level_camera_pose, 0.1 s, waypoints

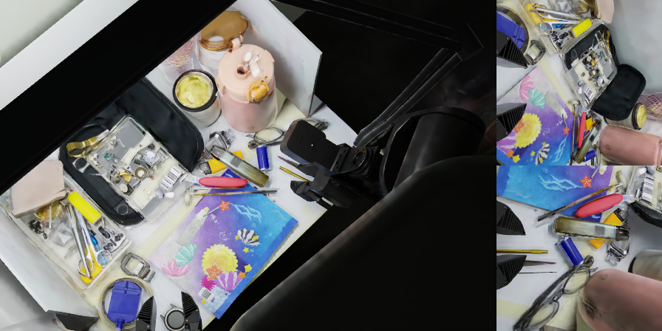R 93 965 213, -38 91 17, 43 1 90, 22. L -121 912 5, -12 62 78, 99 0 15, 41. Camera 1007, 0 97 24, 100 0 0
R523741303462591517543501590022 L470728251488562578599500515041

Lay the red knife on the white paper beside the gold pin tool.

R511739303457589514532501595027 L470728251488562578599500515042
